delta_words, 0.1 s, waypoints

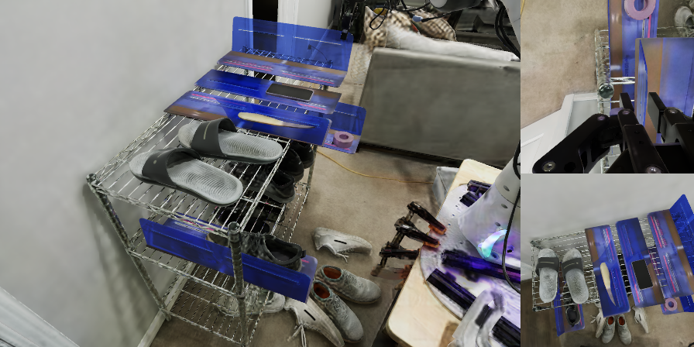R 311 379 1139, -8 100 -1, -39 -4 -92, 20. Camera 641, 0 69 72, 100 0 0

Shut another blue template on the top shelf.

R left 1 up 3 near 16 tipaway 4 tipright 3 close 9
